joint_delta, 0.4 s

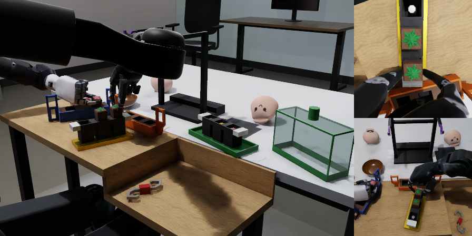R joints -71 -29 73 8 -7 -7 33, 424 2 90, -16 4 -99, 27 96 -1, 27, tips -3 94 169, -4 139 184, -15 93 120, -33 96 122, -55 97 119. L joints -43 50 -60 32 117 13 64, 490 203 57, 89 -35 -29, -40 -91 -13, 26, tips -1 110 158, 0 160 167, 8 104 106, 27 105 107, 46 109 110. Camera -155 -801 418, 67 66 -34, 70 -72 -1

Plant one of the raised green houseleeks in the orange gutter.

R483492490488518509518490t500500500i500500500 L500500500500500500500490i500500500
